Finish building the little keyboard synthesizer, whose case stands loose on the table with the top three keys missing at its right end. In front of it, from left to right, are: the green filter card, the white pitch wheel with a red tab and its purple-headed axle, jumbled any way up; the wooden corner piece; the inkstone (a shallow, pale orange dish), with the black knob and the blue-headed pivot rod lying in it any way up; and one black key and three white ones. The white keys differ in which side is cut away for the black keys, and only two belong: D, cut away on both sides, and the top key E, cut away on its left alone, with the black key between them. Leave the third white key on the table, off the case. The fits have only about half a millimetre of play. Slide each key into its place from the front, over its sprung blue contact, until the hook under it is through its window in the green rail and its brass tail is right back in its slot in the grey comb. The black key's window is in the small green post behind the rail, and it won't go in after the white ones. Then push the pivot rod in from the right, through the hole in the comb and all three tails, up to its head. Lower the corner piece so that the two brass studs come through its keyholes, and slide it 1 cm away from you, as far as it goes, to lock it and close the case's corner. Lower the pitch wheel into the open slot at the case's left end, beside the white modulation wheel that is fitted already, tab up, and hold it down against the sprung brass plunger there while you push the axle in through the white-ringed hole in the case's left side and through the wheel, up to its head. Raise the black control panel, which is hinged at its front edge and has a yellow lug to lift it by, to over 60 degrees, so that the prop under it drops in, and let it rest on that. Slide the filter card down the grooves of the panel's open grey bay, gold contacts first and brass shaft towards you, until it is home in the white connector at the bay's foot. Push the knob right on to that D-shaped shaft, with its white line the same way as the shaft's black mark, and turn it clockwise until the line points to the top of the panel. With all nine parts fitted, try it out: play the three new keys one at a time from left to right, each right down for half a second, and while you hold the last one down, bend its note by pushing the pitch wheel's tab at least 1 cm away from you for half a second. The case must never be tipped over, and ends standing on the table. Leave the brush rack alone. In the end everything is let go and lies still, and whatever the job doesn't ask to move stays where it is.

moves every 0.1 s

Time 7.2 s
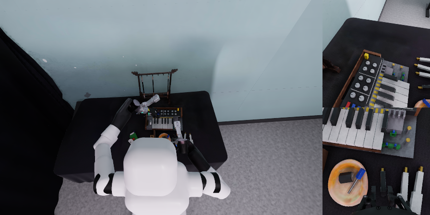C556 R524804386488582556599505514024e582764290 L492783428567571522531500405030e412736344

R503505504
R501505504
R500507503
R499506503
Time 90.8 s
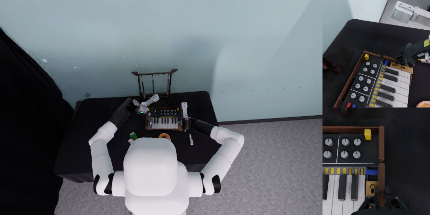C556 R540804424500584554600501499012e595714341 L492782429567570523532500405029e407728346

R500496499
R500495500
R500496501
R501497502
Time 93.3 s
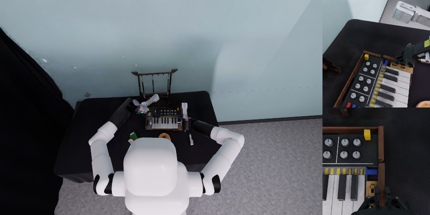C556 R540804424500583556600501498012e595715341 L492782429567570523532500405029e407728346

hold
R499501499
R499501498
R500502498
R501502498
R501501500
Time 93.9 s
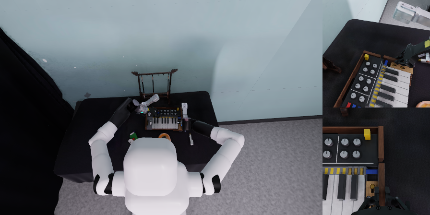C556 R540804423500583556600501498012e595715341 L492782429567570523532500405029e407728346

R502501501
R501502500
R500503499
R500502499
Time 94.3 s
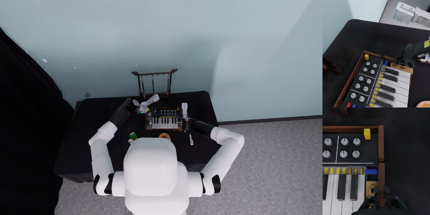C556 R540804424500583556600501498012e595715341 L492782429567570523532500405029e407728346

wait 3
R500502500
R500503500499500501490
R500502502
R500501503
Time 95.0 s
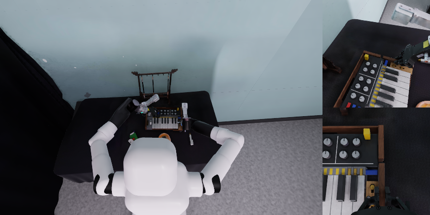C556 R540805424499583555600502498012e595715341 L492782429567570523532500405029e407728346

R500500502
R500499501
R500499502
R500500503
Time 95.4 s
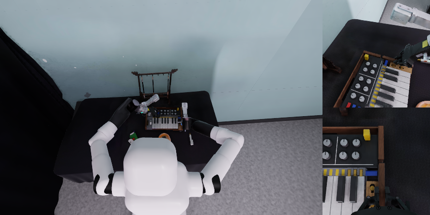C556 R540805425499584555600502498012e594715341 L492782429567570523532500405029e407728346

R500500504
R500501504
R500501505
R500501505
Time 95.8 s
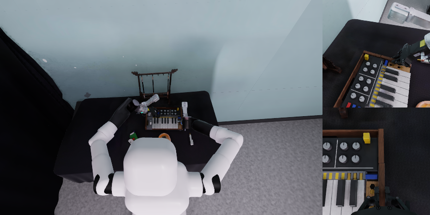C556 R540805426499583555600502498012e593715342 L492782429567570523532500405029e407728346

R500501503
hold
hold
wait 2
R500501500500500500514 L489503490498496505495
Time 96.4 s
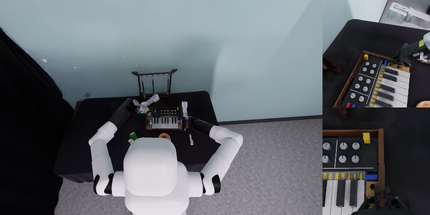C556 R540805427499584555600502498012e593715342 L491782428566572523533500406028e406728346

R500501500500500500508 L477506480495493509495
R500501500500500500506 L477506479495494508500
R500493499 L477506480495493509500
R500486497 L476507478494492510500
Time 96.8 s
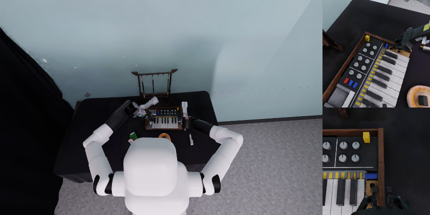C556 R540804426500584555600502498020e594715342 L481785420552582524543498410025e399728342

R500483498 L479505480495494508500
R500482499 L478506480495494508500
R500481498 L474507478495492509500
R500482498 L478506480496493508500
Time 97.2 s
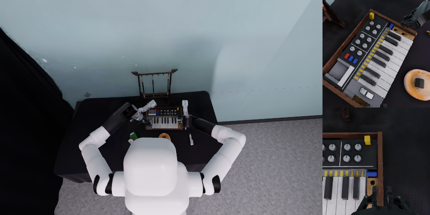C556 R540798425500584555600502498020e596712341 L471788411539590522553499415025e394727339

R499489500 L478506479495493508500
R500496500 L476507477494492509500e485471501
R500498500 L476506481495494509500
L471505483496494511500
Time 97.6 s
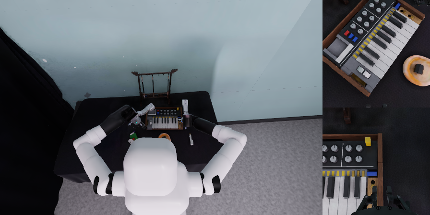C556 R540796425499584555600502498020e596711340 L463790403526595518561498421025e390719339

L469506480495493512500
L473505482496494511500e495469503
L474504483496494510500
L476505483496493509500
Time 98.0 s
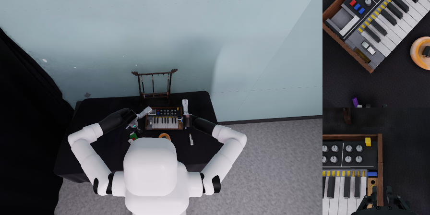C556 R540796425499584555600502498020e596711340 L453793395511599513569502428025e388708340

L478505484496494508500
L485503488497497506500e501482503
L488504492498497505500e502482504
L489504494499497505500
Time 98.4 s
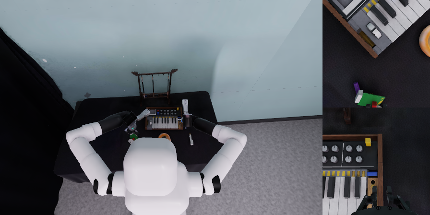C556 R540796425499584555600502498020e596711340 L447794390503600509573505432025e388703340

L491505493498498504500
L493504494498498502500
L493504495499498502500e504483504
L493503496499498502500e506479505
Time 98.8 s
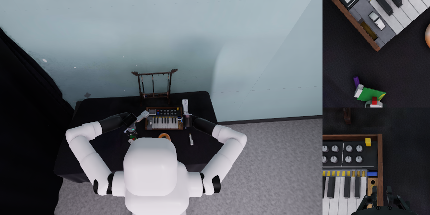C556 R540796425499584555600502498020e596711340 L444797387498600507575506434025e388700341

L493501497499499503500
L494502497499499503500
L495503497
L498501498e505488503
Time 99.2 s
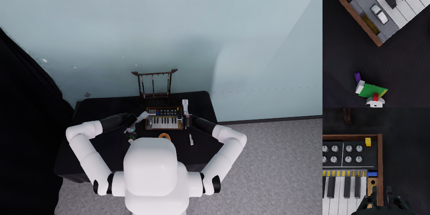C556 R540796425499584555600502498020e596711340 L442798386495600505575507435025e390696342

L499500500e505488503
L499499501
hold
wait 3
L499508501495498504500
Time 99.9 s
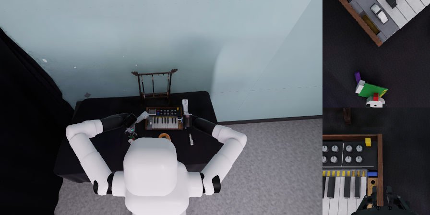C556 R540796425499584555600502498020e596711340 L442798386494600504576507435025e392694344

L499513502492498506500
L500514502493499507500
L500510500495499504500e526491515
L499509501497500503500e520489510
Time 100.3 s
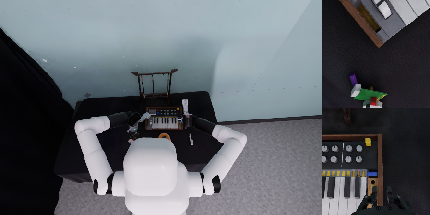C556 R540796425499584555600502498020e596711340 L443803385488599495577506436025e400694349

L496505504499501503500
L498507501
L498508499499500501500
L499508499e509499504
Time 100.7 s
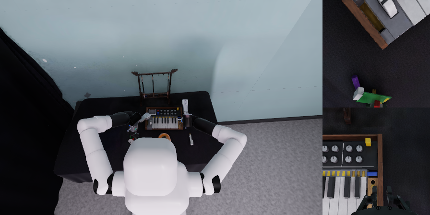C556 R540796425499584555600502498020e596711340 L441805387486599494576507436025e403694351

L500507499499500501500e510497505
L498503501
hold
hold
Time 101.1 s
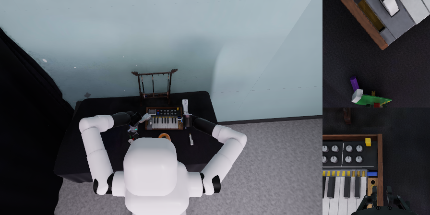C556 R540796425499584555600502498020e596711340 L441807386485599493576507436025e406693352

hold
R485497497501492501510 L500500500500500500475
R471493493503485502510 L500500500500500500475
R477494493502489502507 L500500500500500500487
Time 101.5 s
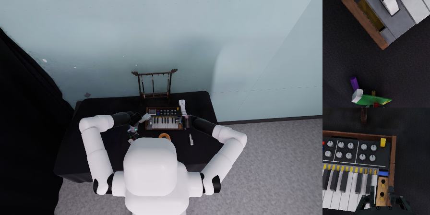C556 R533794424491582556599504510029e597710340 L441807386485599493576507436011e406693352

R478495493501489502500 L500500500500500500489
R470493492502484502500 L500500500500500500489
R477495493502488501500 L500500501500500500489
R477495493502489501500
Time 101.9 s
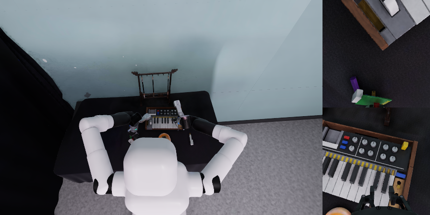C556 R524791421479580556596505528029e597709340 L441807386485599493577507436011e406693352

R469494492503485502500
R475495493502488502500
R477495492502488502500e499504500 L500494499
R470493491504485502500e498505501 L500489499
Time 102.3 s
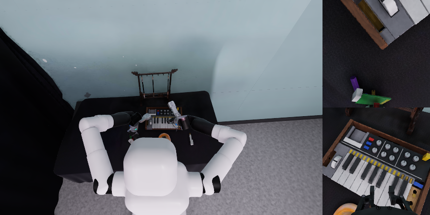C556 R512788419466577555588506547029e596709341 L441805386485599493576507436011e406692351

R476496492503490502500 L500490500
R477496493503490502500 L500481501
R472494492504487502500 L500469501500500499490
R475495492504488502500 L500469504
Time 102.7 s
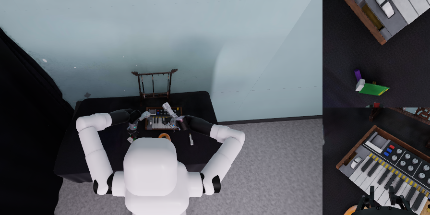C556 R502786416456573552579505561029e594710342 L441797386485599492576507436011e403688350

R472494492505487503500 L506479510502504493490
R468493491506485503500 L511485514503509487490
R476496494504490502500 L508492509502505489490e491493493
R477496494504490502500 L509495508502505489490e498487496
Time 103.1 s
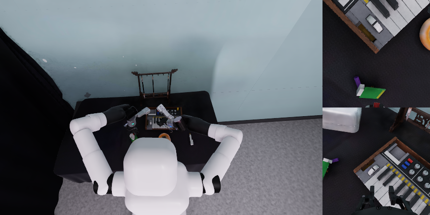C556 R491783414444567549567502574029e592710344 L445792391500600496570498429011e398686347

R470493492506486502500 L507493515504509489490
R477495494504489502500 L505495510502505491490
R491499498501496501500e498505501 L507495512502505490490
Re501505499 L512494516503508486490
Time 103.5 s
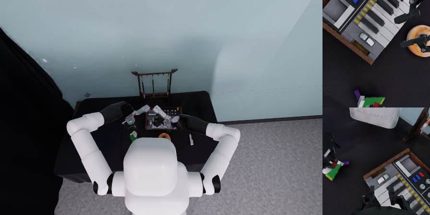C556 R484781412437564545558500582029e590710346 L449789396516599499560490421011e396685345

L510494519504509485490
L509495518505509485490
L509496517506508485490
L509496517506508485490
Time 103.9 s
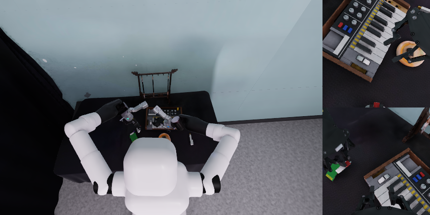C556 R484781412437564545558500581029e590711345 L455787403538592503545484412011e394687344

L509495517506508485490e492519498
L510495518507508485490e494521499
L511495518507507485490
L511496518508508485490
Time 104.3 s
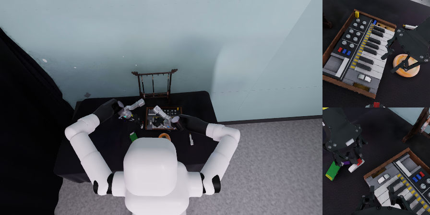C556 R484781412437564545558500581029e590711345 L460784411558581505530485406011e392694344

L511496518509508485490
L511497517508507486490
L511498518508507486490
L511500517508507486490
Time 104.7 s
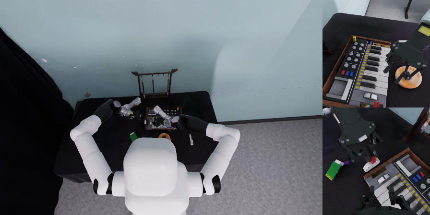C556 R484781412437564545558500581029e590711345 L465782418575566507515493401011e395702346

L507502510505503491490
L503509505502501496490
L503510504501501497490
L503511503
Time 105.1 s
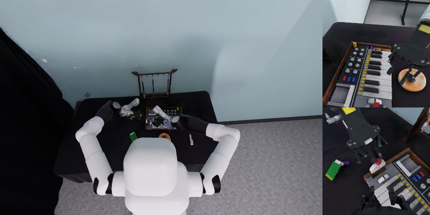C556 R484781412437564545558500581029e590711345 L466785420579561507512495401011e398707348

L502509502501501498490
L502507501
L502508501500500498490
L502505501
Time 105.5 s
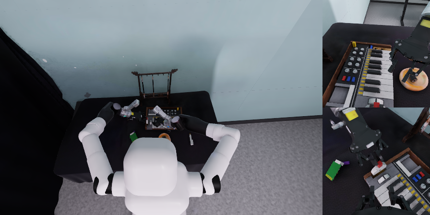C556 R484781412437564545558500581029e590711345 L467788421581559506511496401011e401711348

L501505501
L501504501
L501503500
hold
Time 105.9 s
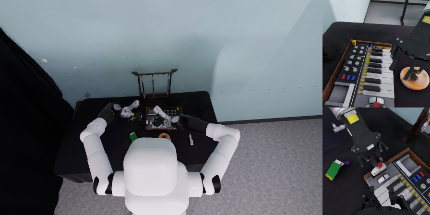C556 R484781412437564545558500581029e590711345 L467790421581559506511496401011e401712349

hold
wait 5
L501501499506501500490
L502501498511503500490
L500504496507502500490
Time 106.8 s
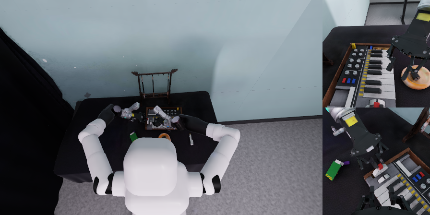C556 R484781412437564545558500581029e590711345 L468790421581557510509504400011e400712348

L499505498504501500490
L497506498
L496506499
L497506500
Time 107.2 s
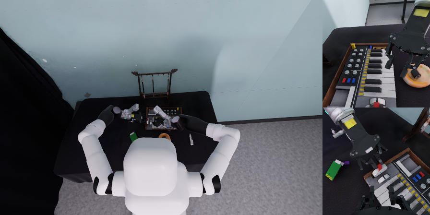C556 R484781412437564545558500581029e590711345 L467791420582556511508507401011e399713347

L499507499
L500508499
L499509499
L500510498
